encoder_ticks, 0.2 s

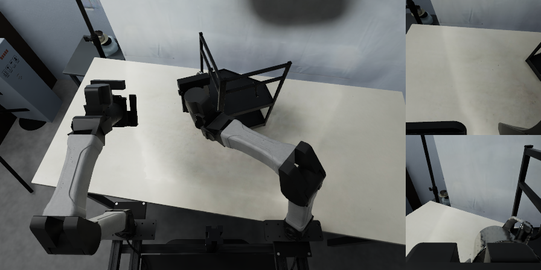R joints 48 108 87 6 27 11, 424 81 265, 91 34 -23, 34 -94 -6, 4. L joints 0 73 72 -41 0 1, 338 291 248, 73 -1 -68, -2 -100 0, 73. Camera -96 7 952, 46 2 -89, 1 -100 -2
2598,3278,3036,2118,2357,2170,4,2043,2880,2862,1579,2053,2059,73

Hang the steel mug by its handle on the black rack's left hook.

2595,3282,3039,2108,2366,2164,0,2043,2880,2862,1579,2053,2059,73
